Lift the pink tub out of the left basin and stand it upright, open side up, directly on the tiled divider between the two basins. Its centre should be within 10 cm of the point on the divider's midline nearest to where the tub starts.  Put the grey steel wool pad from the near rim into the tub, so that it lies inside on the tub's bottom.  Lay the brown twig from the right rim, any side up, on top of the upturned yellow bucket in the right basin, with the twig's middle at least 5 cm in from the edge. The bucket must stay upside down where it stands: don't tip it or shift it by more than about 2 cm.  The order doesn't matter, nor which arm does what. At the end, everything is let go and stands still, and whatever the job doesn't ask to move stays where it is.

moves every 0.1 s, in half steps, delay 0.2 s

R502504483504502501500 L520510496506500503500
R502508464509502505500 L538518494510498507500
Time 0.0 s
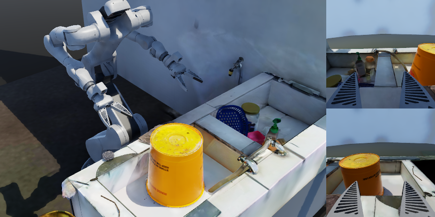C535 R448762600565536433428502431119e352712732 L545763688564535432427501432119e434710807

R504506447510504507500 L556518486512498508494
R509504439512504505500 L564518482513498509494
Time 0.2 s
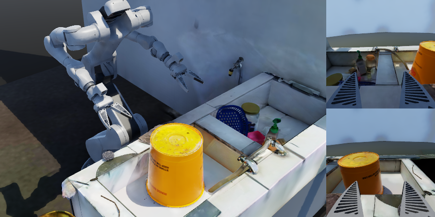C535 R448764599564539433427502432119e353715731 L547765688564539434427502431119e436713807

R511502434513504504494 L570516479515500508494
R513500434513504504494 L570514476513500506500e621616442
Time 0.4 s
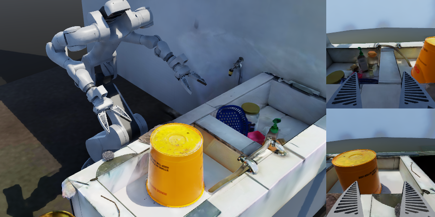C535 R447765594561544434426503433119e356726725 L553769688563545437428503430114e442723804

R516498434512504505494 L570514476513500506494
R516498434512502505500e583608341 L571518480515498508500
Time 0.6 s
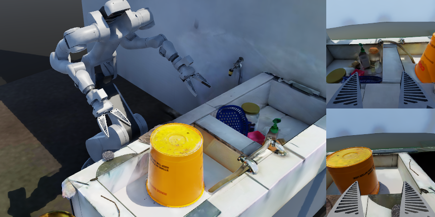C535 R447767587559549436425504434115e362738716 L559771687562551440428504430111e451735799

R515496433512502505495e527570331 L572516479515498508494
R510500429512504505500 L572516479515498508500
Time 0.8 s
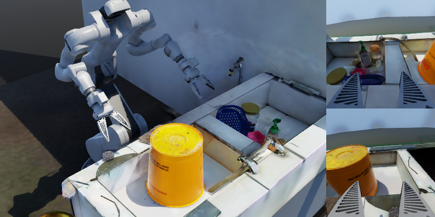C535 R448769582557554438424506436112e370750703 L565774686560556443428505430107e463744793

R501508423515506511500e438504294 L576520487519498509495e697450526
R496512411518506513500e451490285 L583528497525496511500e710424524
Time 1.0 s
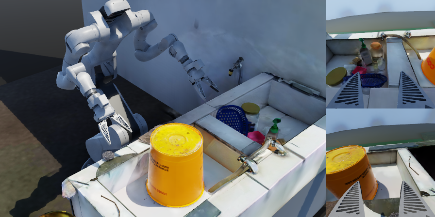C535 R450769577557556440424508436109e372756690 L571777684558560445428506430103e475749788

R490510397519508515495e464478282 L601532502529496513494e715418502
R485504388519510517495e467460288 L618530506532494512500e711414480
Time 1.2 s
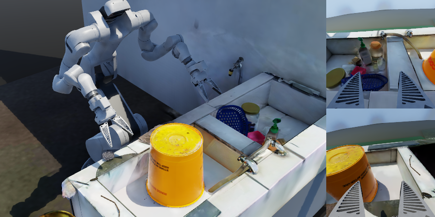C535 R452771574556559442423510436108e369757679 L574779681556562446428506431100e486747789

R484502383519510517494e465442302 L628526510532492512494e696412461
R487502389518508516500e466430328 L631522510529492510500e669410450
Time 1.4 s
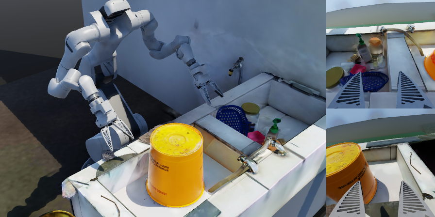C535 R452773569554564444423511438104e366755665 L578783680553568450427506432096e499743789

R487500397512508513500e474426367 L622514507524492506494e632418449
R497502419510506509500 L596514498520494505500
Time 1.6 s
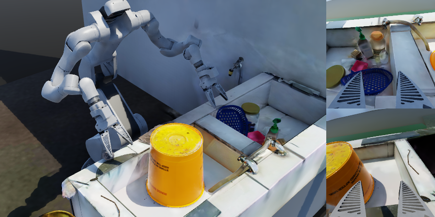C535 R451775557548572449420512441100e362749645 L590789680549577460428510431091e519734785

R500504428512506508495 L580520494519496506494
R502502426512506508495e494424411 L575526492517496508500e576434442
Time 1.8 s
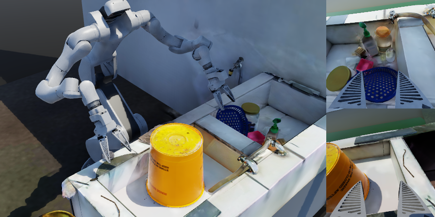C535 R451776550544576452419512443100e361743634 L598792680547581467429513431087e529728779

R502498426512506508495e492412413 L567530491514500505494e563434454
R497498422510506509500 L573528496513502498500
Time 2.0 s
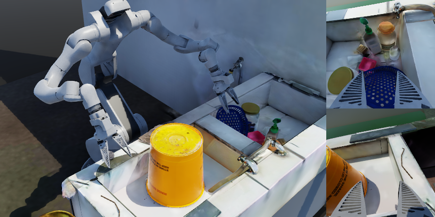C535 R451778546542579455418512444096e361739628 L602796679545585471428515432084e535724775

R500494422509510505496 L559538494511504497494
R506488422509514502500e526442440 L545546489510506498500
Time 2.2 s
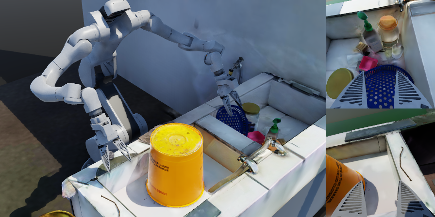C535 R451781539537583460416512447093e362730619 L609801679544587477427519434079e541718769

R507490426507518501495e530448446 L539552489508506497494e529464464
R502480413504522501500 L538552491508506497500e528466463
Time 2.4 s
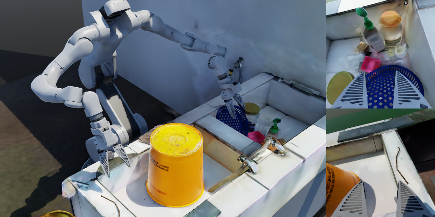C535 R451782534535585461414512450091e364727615 L612806679543588479426521436076e543717766

R507484420504522501500 L549544496510504495495
R516490428506520500500e563480460 L543546491508506497500
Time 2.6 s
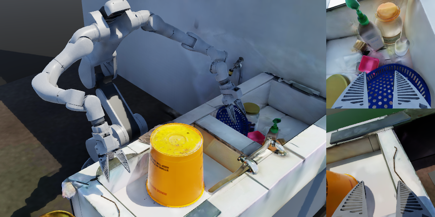C535 R450783528531587462411512456088e367723610 L614813678542589481424523439072e546714762

R516488458503512497500e530474473 L520528486
R513480455501512496495 L519524488504502498500
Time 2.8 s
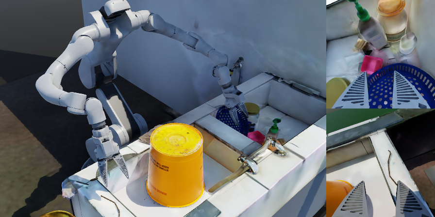C535 R450784521526589462408511463087e373721606 L618819679543589484423527442069e547713758

R506494457504512501495 L518534492505504497500
R511500461504512501500 L515536489504504498500e509494463
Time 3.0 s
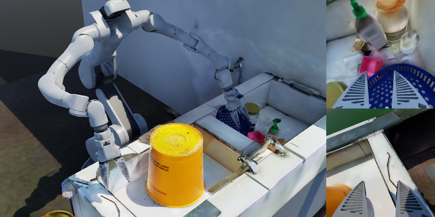C535 R451783517526589462406513467086e377720604 L620822678544589485423529444068e548713754

R513492474501506499500e516474482 L514518491e509488475
R507498480503504500500e506470484 L516506491501500499492
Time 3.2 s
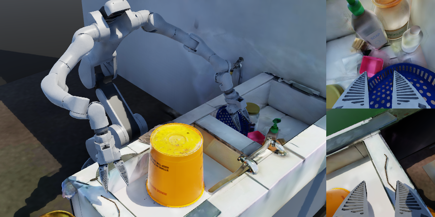C535 R451784512523590463405513472082e382718602 L621828678544589487421531446068e549713750

R501486469501508499500 L515510492503502500492
R505482470500508497500 L508518494
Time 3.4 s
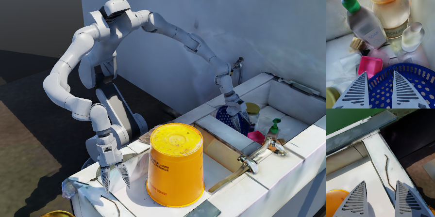C535 R452786512522591464405512473082e383717601 L622828677544589487422531446066e550713748

R509496484501506499500 L509512492
R504502487 L507510495501502499500
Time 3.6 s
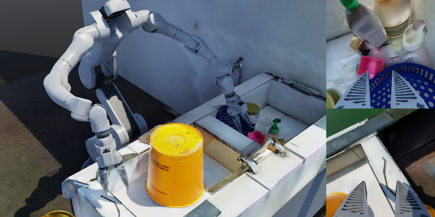C535 R452784509521591464404513476082e385715599 L623830677544589488421532448059e550712746

R502500489501502501500e507482490 L507510495
R504500490501502501500e504478490 L505508494
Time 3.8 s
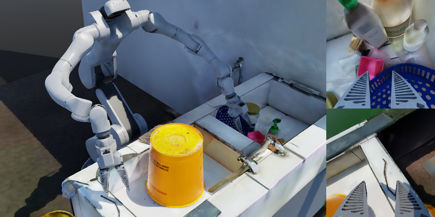C535 R452784507521591464403513478082e386715599 L624832677544589488421532448059e550713745

R505484480 L505508494501500499500
R506488481500504497500 L504510496
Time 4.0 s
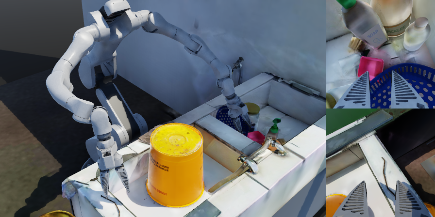C535 R452786507519592465403512478082e387713598 L625833677544589489421533449059e550713744

R504498493 L503506494
R504498498 Le504492493
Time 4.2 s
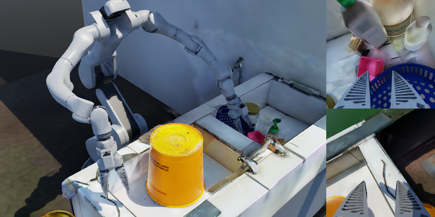C535 R452785505520591464403513479082e388712597 L625834677544589489421533449059e550713743

Le504492496
L510492501
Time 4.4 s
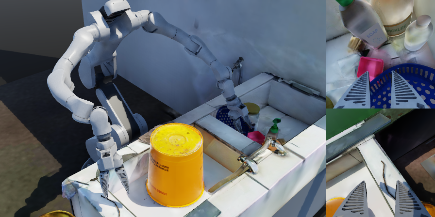C535 R452785504520591464403513480082e389712597 L624835676544589489421533449059e550713742

L509494502
L504496501
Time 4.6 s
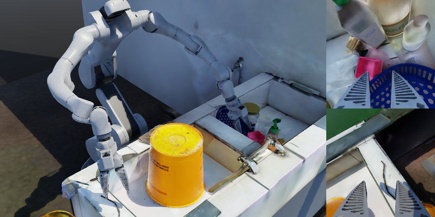C535 R452785504520591464403513480082e389711597 L624835676544589489420533449059e550713742

L504498501
L504498501
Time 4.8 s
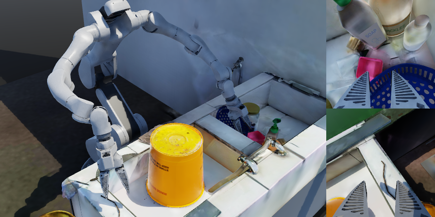C535 R452785504520591464403513480082e389711597 L625834676544589489421533449059e550713742

hold
hold
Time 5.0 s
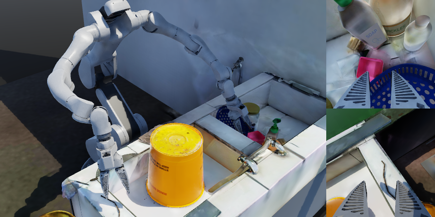C535 R452785505520591464403513480082e389711597 L625834676544589489421533449059e550713742

R502514486499504501482 L511514497500500500491
R504528471499506501482 L519532490500500500491
R512540463500508500472 L522546482499500501484
